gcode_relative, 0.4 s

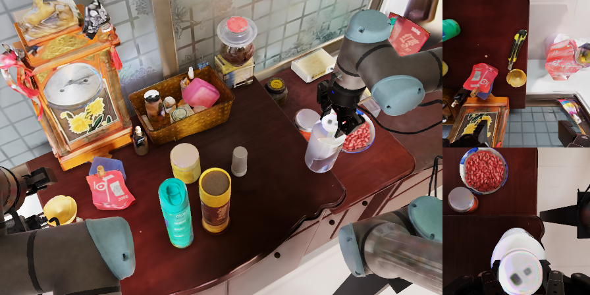R 296 -277 279, 0 0 -100, -100 0 0, 53. L 381 402 427, 47 0 -88, 1 100 0, 87. Camera -98 252 1118, 47 -27 -84, -49 -87 0

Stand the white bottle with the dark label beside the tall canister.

T1 G91 G1 X-0.1 Y-0.3 Z-0.5 A0.0 B0.0 C-18.5 S13.3
T2 G91 G1 X0.0 Y0.0 Z0.0 A0.0 B0.0 C0.0 S87.4
